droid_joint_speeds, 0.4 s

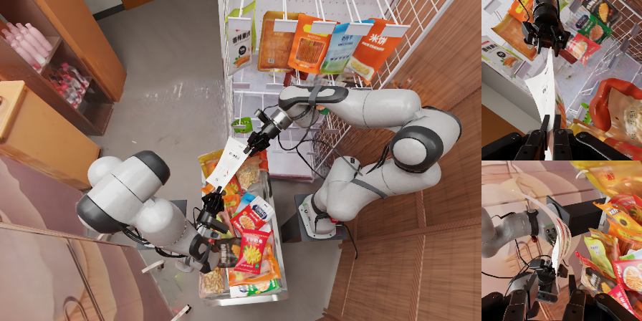R joints 69 -24 -41 -155 53 118 -24, 208 -54 385, -50 71 -50, 8 -54 -84, 40. L joints -100 13 -31 -162 75 81 -124, 66 81 304, 90 -43 1, -25 -56 -79, 8. Camera -244 9 1275, 42 -3 -91, -5 -100 1

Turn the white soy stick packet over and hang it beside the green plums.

[0.04, 0.12, -0.06, 0.07, 0.05, -0.04, -0.08, 0.54, 0.00, 0.00, 0.00, 0.00, 0.00, 0.00, 0.00, 1.00]
